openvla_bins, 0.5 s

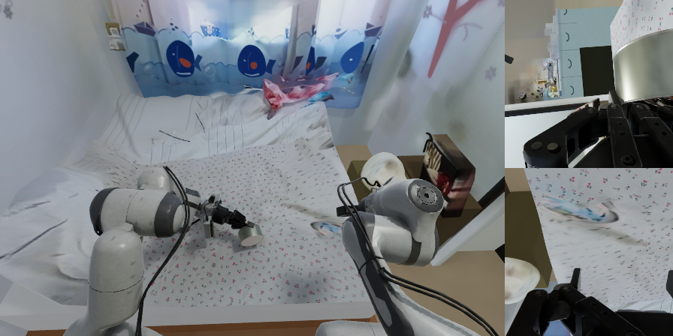R 333 151 821, -2 28 96, -100 -3 -1, 87. L -6 243 1062, 95 30 -13, -9 63 77, 7. Camera 1072, 1 -70 -71

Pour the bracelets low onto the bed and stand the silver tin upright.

128 128 128 128 128 128 253 130 127 137 73 121 137 0
